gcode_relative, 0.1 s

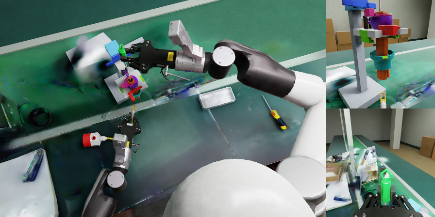R 516 -53 438, 62 79 -1, 79 -62 1, 18. L 466 0 97, 76 -63 -17, -64 -77 -1, 11. Camera 153 50 1059, 28 -17 -95, -52 -86 0

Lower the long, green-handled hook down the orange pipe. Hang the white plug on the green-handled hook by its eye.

T1 G91 G1 X0.6 Y-0.2 Z-8.1 A-0.2 B0.4 C0.0 S0.0
T2 G91 G1 X0.5 Y-0.3 Z-0.3 A0.0 B0.0 C0.0 S0.0
